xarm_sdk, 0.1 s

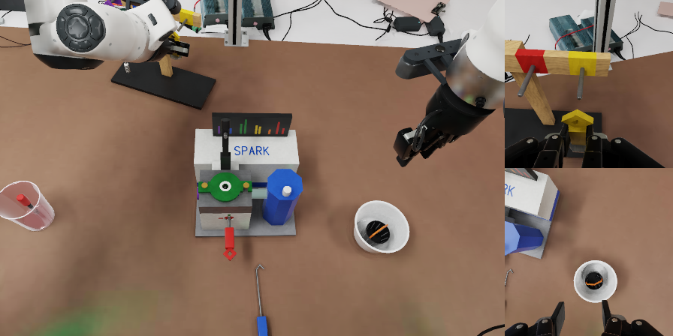R 345 -313 325, 0 0 -100, 37 -93 0, 46. L 683 154 236, 70 -23 -67, -29 -96 3, 21. Camera 12 5 848, 49 -5 -87, 1 -100 7
right.set_servo_cartesian([344.7, -313.3, 324.6, -179.9, -0.2, 21.8])
right.set_gripper_position(446)
left.set_servo_cartesian([682.6, 153.5, 235.6, 177.0, -47.5, -14.4])
left.set_gripper_position(198)

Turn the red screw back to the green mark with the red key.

right.set_servo_cartesian([344.7, -313.3, 324.6, -179.9, -0.2, 21.7])
right.set_gripper_position(441)
left.set_servo_cartesian([696.9, 149.1, 231.0, 178.2, -47.3, -14.8])
left.set_gripper_position(2)
